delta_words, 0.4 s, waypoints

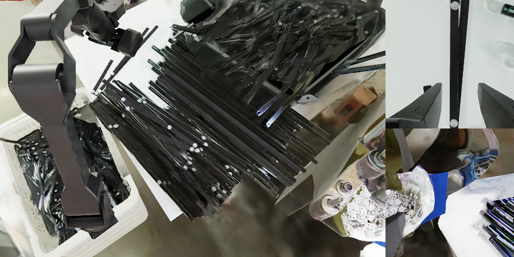R 347 438 -30, 59 66 47, 62 1 -78, 86. L -205 640 563, 16 95 26, 89 -2 -45, 29. Camera 713, 0 90 44, 100 0 0

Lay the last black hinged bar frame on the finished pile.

R right 0 tipaway 0 L right 7 down 61 away 11 tipaway 0 close 1
